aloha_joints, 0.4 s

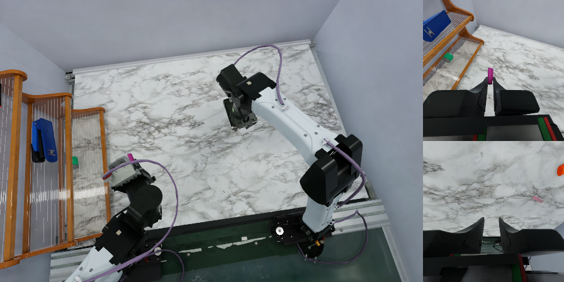R joints 25 120 106 -68 7 18, 367 -139 105, 14 -4 -99, 11 -99 5, 37. L joints -46 59 30 0 -64 -29, 283 222 177, 91 35 -22, 37 -93 4, 11. Camera 149 -1 766, 27 -4 -96, -16 -99 0
[-0.809, 1.030, 0.520, 0.003, -1.112, -0.500, 0.13, 0.435, 2.089, 1.845, -1.195, 0.116, 0.322, 0.44]

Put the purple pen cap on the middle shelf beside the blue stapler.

[-0.591, 0.990, 0.541, -0.037, -1.101, -0.489, 0.00, 0.366, 2.006, 1.741, -1.120, 0.070, 0.039, 0.45]
